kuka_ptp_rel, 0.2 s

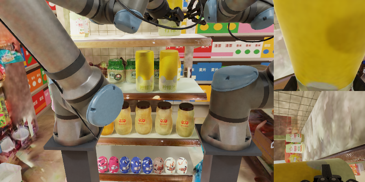R joints -84 -58 -142 -16 141 54, 332 -143 369, 45 81 -39, -9 -39 -92, 0. L joints -130 -60 -140 -11 104 -8, 289 -75 345, 80 -35 -48, -40 -92 0, 87. Camera -574 -11 380, 93 8 -36, 7 -100 -2

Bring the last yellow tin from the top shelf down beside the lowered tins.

R: PTP_REL {A1 -1.48, A2 1.76, A3 -0.48, A4 -2.41, A5 1.11, A6 -1.44}
R: GRIP(0.0)
L: PTP_REL {A1 -2.81, A2 -0.52, A3 0.21, A4 -0.11, A5 2.39, A6 -1.52}
L: GRIP(47.6)
